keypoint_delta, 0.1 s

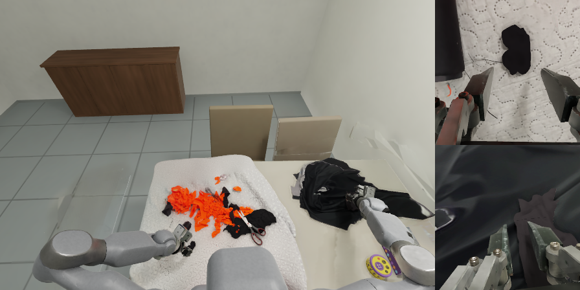R 746 1126 657, 20 73 65, 96 0 -29, 23. L -178 1160 381, 19 95 25, 79 1 -61, 49. Camera 1202, -1 72 69, 100 2 0

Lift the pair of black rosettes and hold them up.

R500492499497500501505500498 L500500500504499498497500503
